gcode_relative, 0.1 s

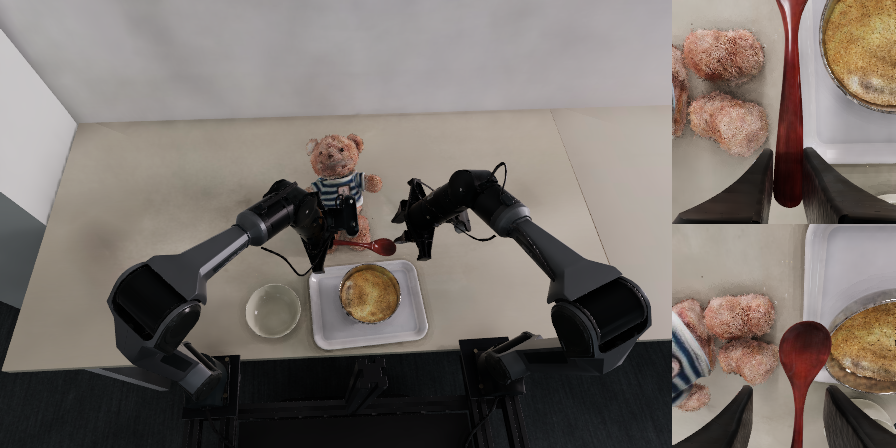R 258 -108 185, 11 39 -91, -99 -1 -13, 37. L 248 46 162, 13 -24 -96, -99 -1 -13, 14. Camera -120 47 945, 46 -3 -89, -4 -100 1

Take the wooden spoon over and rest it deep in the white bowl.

T1 G91 G1 X0.5 Y-10.5 Z3.5 A0.0 B0.0 C0.0 S38.1
T2 G91 G1 X-2.9 Y13.5 Z4.5 A0.1 B-1.1 C-0.4 S0.0
